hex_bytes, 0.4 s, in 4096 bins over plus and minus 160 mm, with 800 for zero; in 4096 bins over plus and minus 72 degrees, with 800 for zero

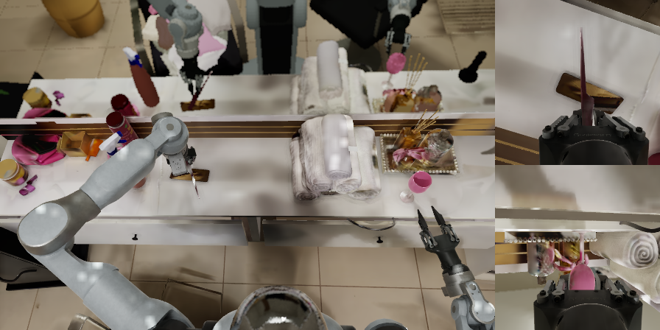R 460 1079 367, -22 1 98, -98 0 -22, 42. L -281 1083 551, -5 98 20, -96 1 -28, 19. Camera 1155, -6 89 45, 100 7 0

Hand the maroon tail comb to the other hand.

80080080080080080095F7D08067307FD7FE802FFF
